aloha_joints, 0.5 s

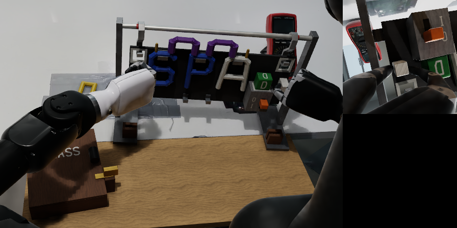R joints -38 -50 38 6 -106 -5 -30, 534 -202 147, 93 12 -34, -6 98 20, 19, tips -6 90 168, -6 135 176, -16 96 119, -34 97 119, -51 98 109. L joints -53 43 -51 8 121 -4 22, 571 125 147, 98 -10 -19, -10 -100 1, 17, tips -13 98 169, -14 141 176, 1 103 122, 22 107 121, 38 110 118. Camera -115 202 719, 70 -17 -70, -14 -98 10
[-0.922, 0.756, -0.885, 0.144, 2.109, -0.064, 0.392, 0.17, -0.013, 0.098, 0.169, -0.014, 0.141, 0.176, 0.001, 0.103, 0.122, 0.022, 0.107, 0.121, 0.038, 0.110, 0.118, -0.668, -0.876, 0.655, 0.111, -1.852, -0.081, -0.530, 0.20, -0.006, 0.090, 0.168, -0.006, 0.135, 0.176, -0.016, 0.096, 0.119, -0.034, 0.097, 0.119, -0.051, 0.098, 0.109]

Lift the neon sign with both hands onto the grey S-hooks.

[-0.907, 0.738, -0.895, 0.176, 2.125, -0.040, 0.404, 0.00, -0.013, 0.098, 0.169, -0.014, 0.141, 0.176, 0.001, 0.103, 0.122, 0.022, 0.107, 0.121, 0.038, 0.110, 0.118, -0.665, -0.856, 0.669, 0.158, -1.875, -0.064, -0.557, 0.00, -0.006, 0.090, 0.168, -0.006, 0.135, 0.176, -0.016, 0.096, 0.119, -0.034, 0.097, 0.119, -0.051, 0.098, 0.109]
